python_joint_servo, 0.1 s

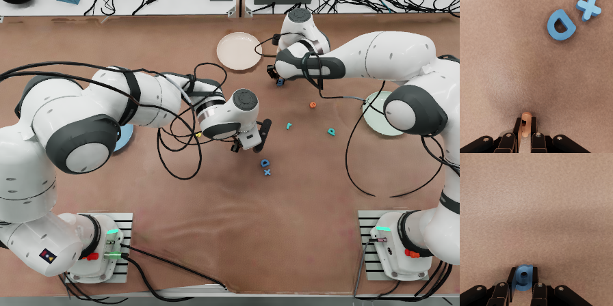R joints 26 50 6 -82 -7 132 40, 620 -161 13, 0 0 -100, -11 -99 0, 23. L joints -35 36 -20 -112 23 144 39, 340 20 16, 0 1 -100, -93 37 0, 15. Camera -36 52 1027, 32 1 -95, -1 -100 -1
right.servo_j([0.445, 0.872, 0.099, -1.436, -0.123, 2.308, 0.699])
right.gripper.move(0.023)
left.servo_j([-0.619, 0.624, -0.354, -1.957, 0.399, 2.507, 0.685])
left.gripper.move(0.015)

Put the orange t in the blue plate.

right.servo_j([0.444, 0.855, 0.102, -1.445, -0.124, 2.300, 0.694])
right.gripper.move(0.000)
left.servo_j([-0.613, 0.603, -0.364, -1.962, 0.388, 2.492, 0.691])
left.gripper.move(0.000)
